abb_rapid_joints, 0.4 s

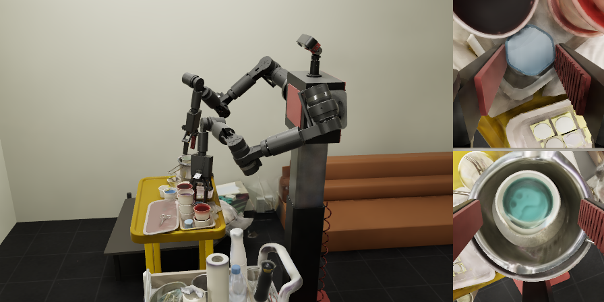R joints -45 76 86 -98 27 127 64, 498 -210 162, 16 -7 -98, -42 -91 0, 81. L joints 18 93 -29 -59 -55 96 -139, 458 95 25, 8 16 -98, 89 -46 0, 44. Camera 514 1774 883, -10 -93 -34, -99 11 0
T_ROB_R: MoveAbsJ [-45.0,76.0,85.8,-98.3,27.3,126.8,64.3], vmax, fine, tool0;
T_ROB_R: g_MoveTo 81.3;
T_ROB_L: MoveAbsJ [18.0,93.2,-29.0,-58.6,-55.5,95.7,-139.3], vmax, fine, tool0;
T_ROB_L: g_MoveTo 44.1;

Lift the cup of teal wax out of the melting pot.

T_ROB_R: MoveAbsJ [-48.8,76.3,84.4,-96.7,26.0,121.1,64.1], vmax, fine, tool0;
T_ROB_R: g_MoveTo 77.0;
T_ROB_L: MoveAbsJ [11.9,94.0,-31.4,-60.1,-58.6,102.0,-139.8], vmax, fine, tool0;
T_ROB_L: g_MoveTo 40.9;
